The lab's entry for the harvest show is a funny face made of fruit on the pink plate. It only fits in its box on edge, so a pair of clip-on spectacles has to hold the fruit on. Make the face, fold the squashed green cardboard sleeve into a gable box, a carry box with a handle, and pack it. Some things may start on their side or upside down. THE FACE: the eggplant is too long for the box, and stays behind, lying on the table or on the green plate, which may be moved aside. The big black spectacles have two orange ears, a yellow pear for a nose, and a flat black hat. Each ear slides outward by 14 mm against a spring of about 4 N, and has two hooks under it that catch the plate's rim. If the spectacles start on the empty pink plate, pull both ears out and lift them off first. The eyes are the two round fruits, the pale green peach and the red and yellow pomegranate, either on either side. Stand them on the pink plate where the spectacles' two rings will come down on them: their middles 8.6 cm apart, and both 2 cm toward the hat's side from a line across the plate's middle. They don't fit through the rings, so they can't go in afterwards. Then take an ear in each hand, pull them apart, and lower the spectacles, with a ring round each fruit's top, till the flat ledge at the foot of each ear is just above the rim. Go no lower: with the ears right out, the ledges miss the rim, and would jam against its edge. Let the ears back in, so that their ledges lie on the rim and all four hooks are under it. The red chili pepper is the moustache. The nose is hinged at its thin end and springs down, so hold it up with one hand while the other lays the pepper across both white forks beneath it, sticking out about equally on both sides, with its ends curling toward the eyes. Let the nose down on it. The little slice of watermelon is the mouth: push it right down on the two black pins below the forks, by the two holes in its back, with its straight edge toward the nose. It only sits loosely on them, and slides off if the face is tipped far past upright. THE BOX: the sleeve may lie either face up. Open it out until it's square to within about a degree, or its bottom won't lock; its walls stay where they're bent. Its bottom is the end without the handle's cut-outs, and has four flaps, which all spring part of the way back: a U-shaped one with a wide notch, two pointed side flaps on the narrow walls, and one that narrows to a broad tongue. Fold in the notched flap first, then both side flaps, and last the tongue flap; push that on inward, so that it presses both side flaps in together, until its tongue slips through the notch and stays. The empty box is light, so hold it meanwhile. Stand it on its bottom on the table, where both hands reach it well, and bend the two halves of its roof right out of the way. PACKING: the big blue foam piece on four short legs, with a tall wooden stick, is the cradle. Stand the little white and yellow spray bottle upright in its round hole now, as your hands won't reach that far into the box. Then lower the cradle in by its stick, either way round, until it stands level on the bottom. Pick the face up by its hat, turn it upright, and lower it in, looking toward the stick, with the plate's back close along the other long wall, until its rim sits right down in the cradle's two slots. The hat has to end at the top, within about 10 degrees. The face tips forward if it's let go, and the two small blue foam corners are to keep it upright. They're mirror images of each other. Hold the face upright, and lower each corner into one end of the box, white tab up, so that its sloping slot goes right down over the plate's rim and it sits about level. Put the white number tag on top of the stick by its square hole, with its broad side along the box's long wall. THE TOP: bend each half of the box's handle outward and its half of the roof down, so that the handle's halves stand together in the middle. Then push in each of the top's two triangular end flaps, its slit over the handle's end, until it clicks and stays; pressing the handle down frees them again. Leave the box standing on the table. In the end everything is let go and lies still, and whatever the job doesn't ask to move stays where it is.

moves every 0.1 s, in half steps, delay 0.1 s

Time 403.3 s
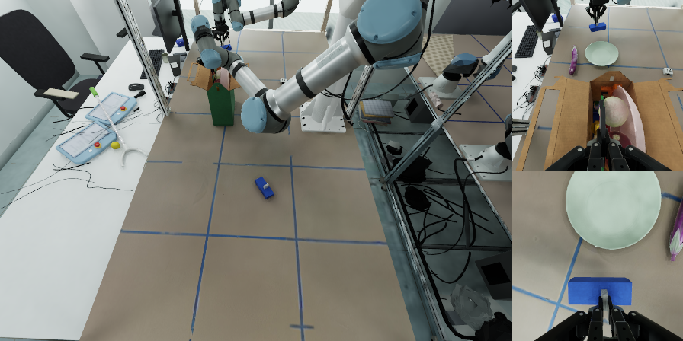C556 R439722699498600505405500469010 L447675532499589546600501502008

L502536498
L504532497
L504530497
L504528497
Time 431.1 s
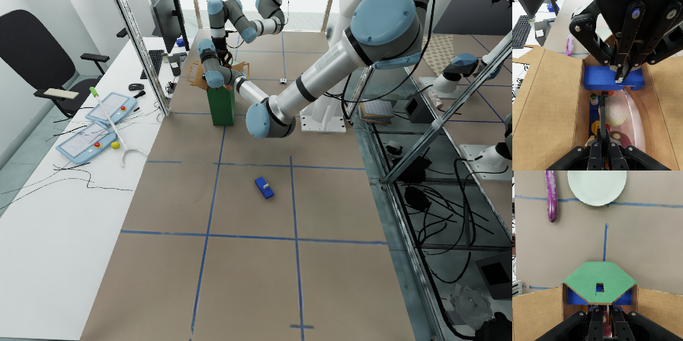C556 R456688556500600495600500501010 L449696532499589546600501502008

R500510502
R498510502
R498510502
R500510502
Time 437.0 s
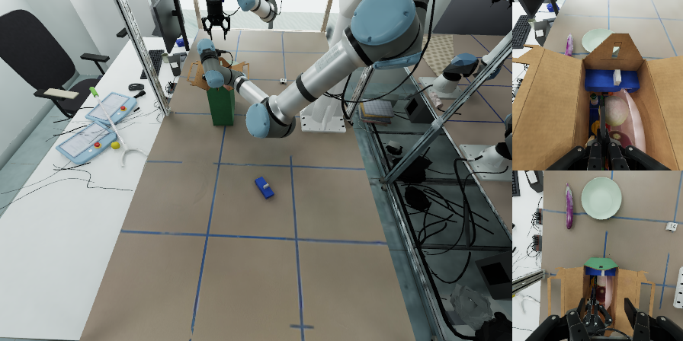C556 R455648558499600493600501507067 L449696532499589546600501502008

R487564585480440517500
R495568600478430519500
R506570614477420523500
R519568627476412528500
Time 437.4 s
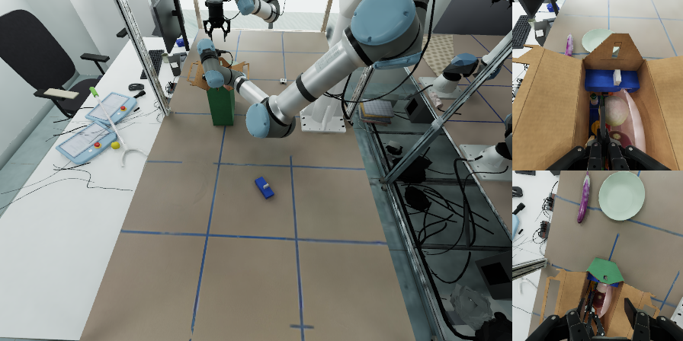C556 R453655567496599484595509530067 L449696532499589546600501502008

R537564636474406534500
R556558644475400538500
R577548651476396544500
R598538654478394547500
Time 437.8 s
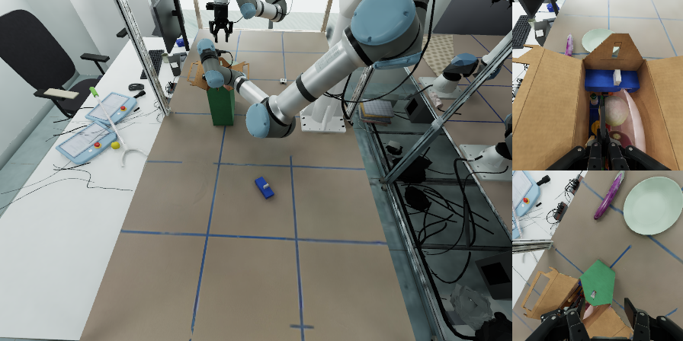C556 R456663583492595471575525561067 L449696532499589546600501502008

R620526653479392551500
R640516650481390553500
R657506644482390557500
R672496636484392559500
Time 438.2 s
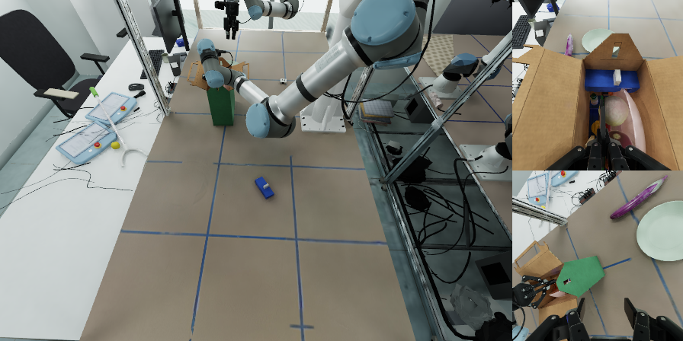C556 R471667603488589457529545585067 L449696532499589546600501502008

R685486626484396561500
R691478615486400560500
R694472603488404560500
R690470591490410558500
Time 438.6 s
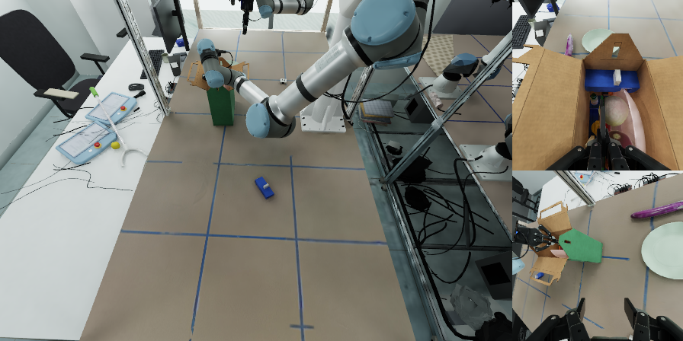C556 R490665617488584447485551584067 L449696532499589546600501502008

R682468578491418554500
R670468565493426549500
R655470553494436545500
R633472542495446539500
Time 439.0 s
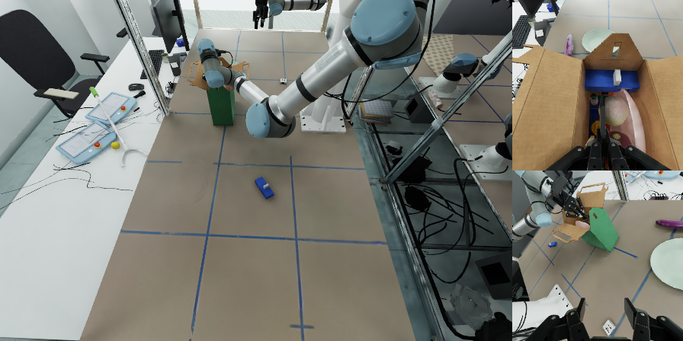C556 R512662627489579440446546570067 L449696532499589546600501502008

R607476532496456531500
R578482522497468523500
R550488513498480514500
R531494506499488508500
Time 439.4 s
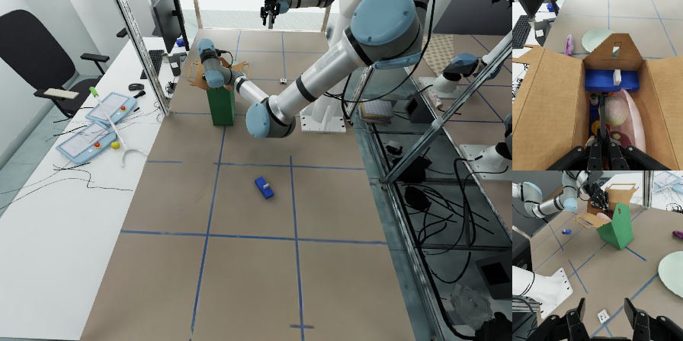C556 R526659631491576436426538556067 L449696532499589546600501502008

R517498504499494504500
R510500501
R506500501
hold
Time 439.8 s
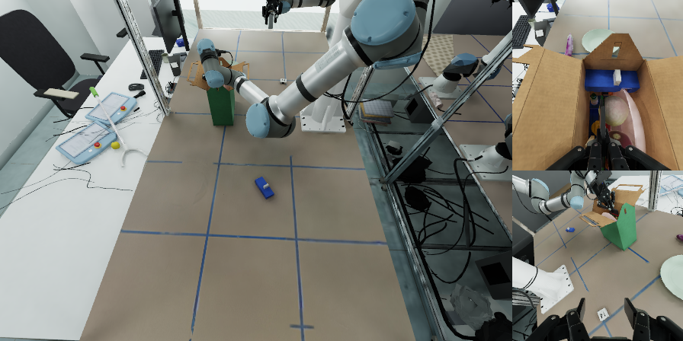C556 R528658631491576435424537554067 L449696532499589546600501502008

hold
hold
R500512500
R496540499503496504500
R491582495505490509500
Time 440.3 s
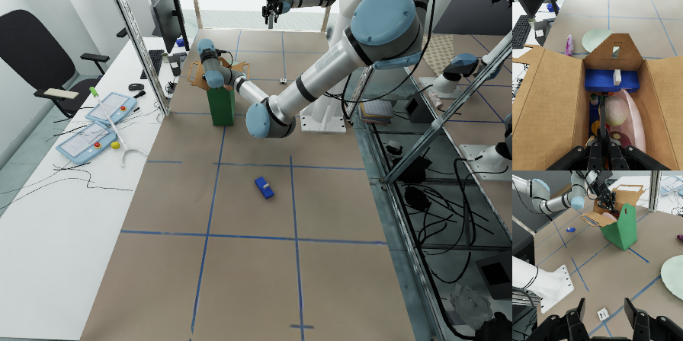C556 R528658631491576435424537554067 L449696532499589546600501502008

R489630491506482515500
R494678487505474524500
R509718481504466530500
R531744478503462534500
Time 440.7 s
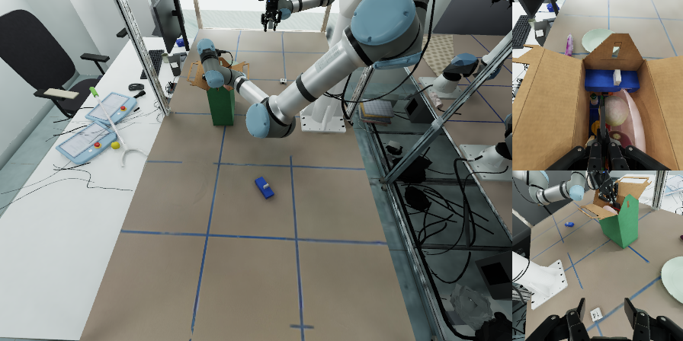C556 R526672631491577436419531549067 L449696532499589546600501502008

R558758478499460536500
R554698482498468529500
R577692487494468529500
R596682497490470530500
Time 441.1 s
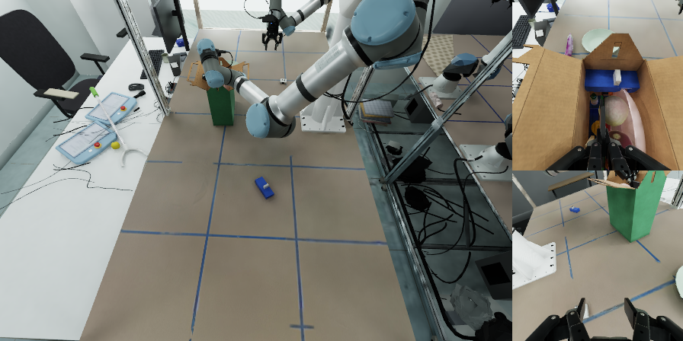C556 R531700628490575435409519536067 L449696532499589546600501502008

R618678506486470530500
R631664516484470530500
R635640526483474526500
R626610533483478525500
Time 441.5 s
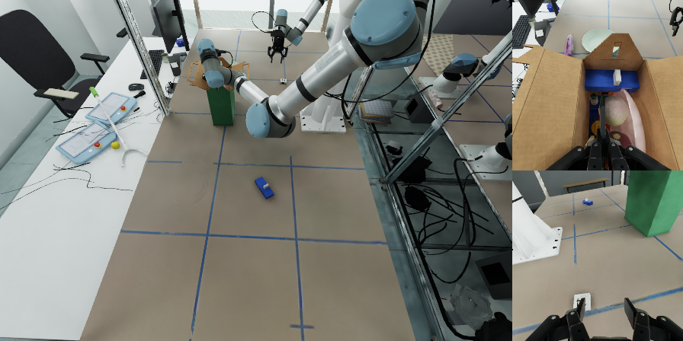C556 R543722628489571430403508523067 L449696532499589546600501502008

R608580536484484518500
R581554531488488514500
R552532523493492507500
R530516514497496505500
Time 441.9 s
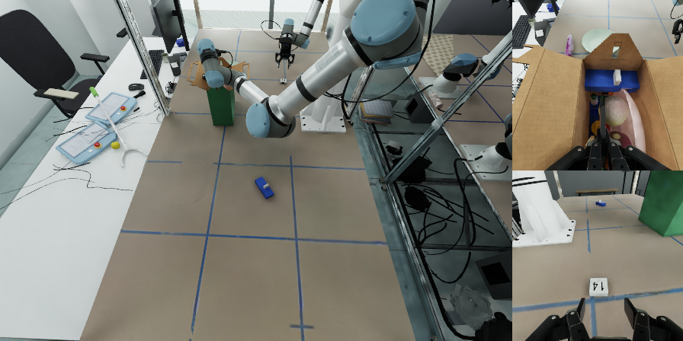C556 R556733632489565425401501516067 L449696532499589546600501502008

R515508508
R509504505
R504502501
hold
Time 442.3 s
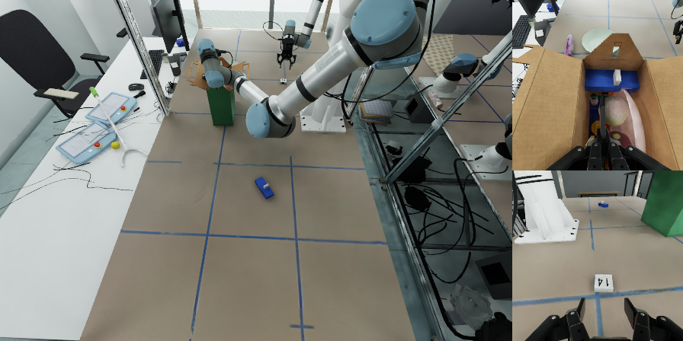C556 R559734633489564424401500514066 L449696532499589546600501502008

hold
hold
L500500500500500498514
L500500500500500498510
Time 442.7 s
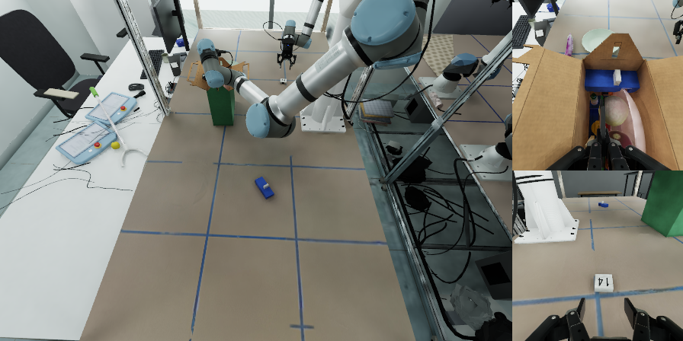C556 R559735633489564424401500514066 L449696532499589546600501502008

L500500500500500498509
L500500500498500500510
hold
hold
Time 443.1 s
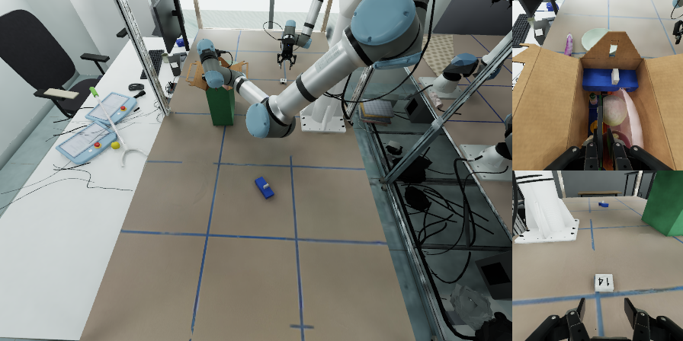C556 R559735633489564424401500514066 L449697531499589546600500502018

hold
L500496502
L500496502
hold
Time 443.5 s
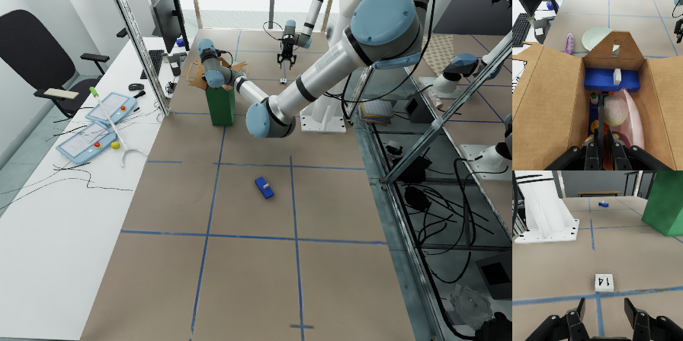C556 R559735633489564424401500514066 L449697531499589545600501502018

hold
hold
hold
L502460482
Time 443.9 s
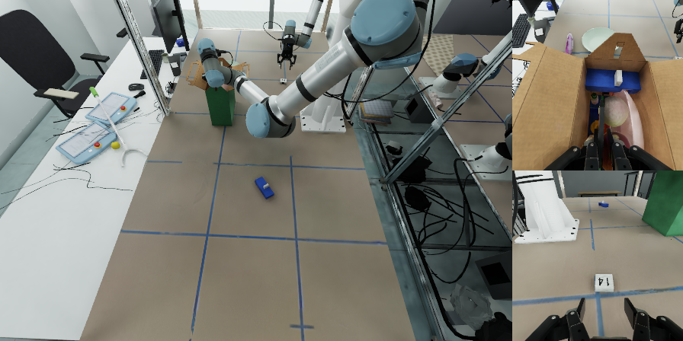C556 R559735633489564424401500514066 L449696531498589545600501502018

L501418460
L501378445
L499352434
L511348420499490494500
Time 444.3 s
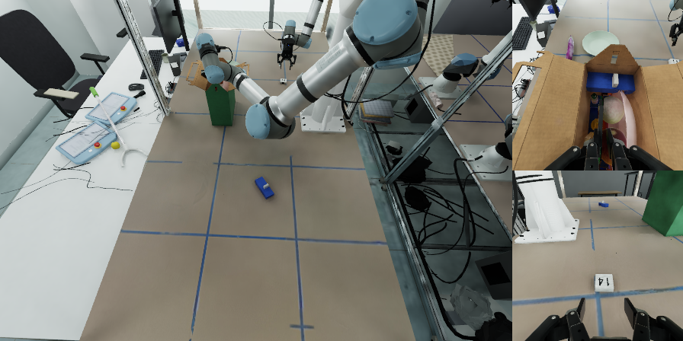C556 R559735633489564424401500514066 L449688529499589546600501502018

L524350408496480488500
L538360392494468483510
L550368380491458479510
L541404403491464481516
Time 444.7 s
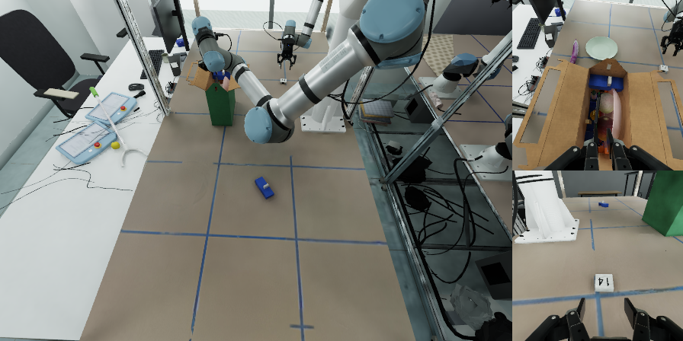C556 R559735633489564424401500514066 L452670519499589545600497508018

L547408399491462481516
L548408394489460479509
L539428416492468483506
L528448438494476487500
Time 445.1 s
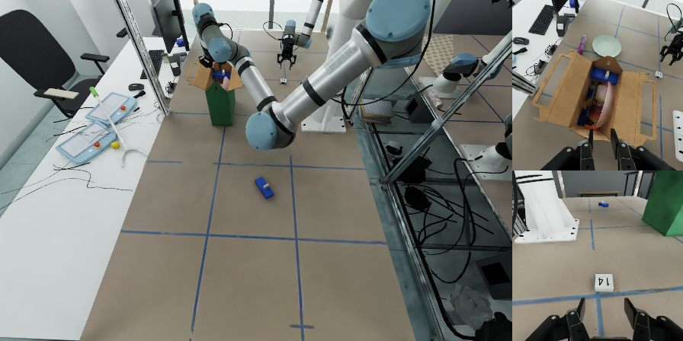C556 R559735633489564424401500514066 L457658507499591541597490524033

L517472461497484492500
L507486479497492496500
L502496488
L501500492
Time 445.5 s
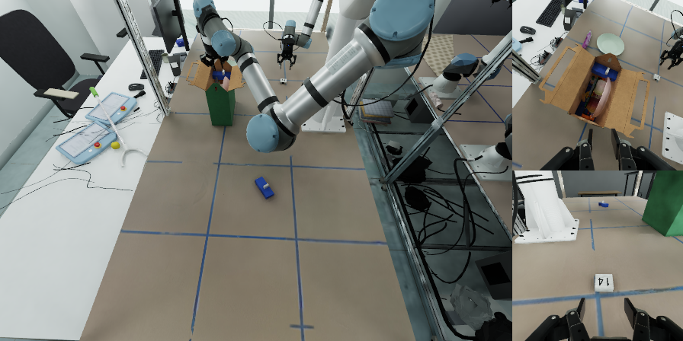C556 R559735633489564424401500514066 L460653501500592539594486532034

L499500494
L497502494
L497502494
L497502496
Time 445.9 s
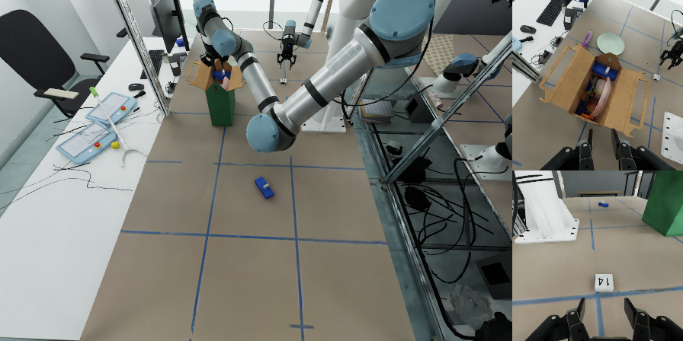C556 R559735633489564424401500514066 L460652501500592539594486532034

L497502496
L497502496
L497502496
L497502496
L497502496
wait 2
L501506494500498498500
L502520484499492496500
L505540463497484492500
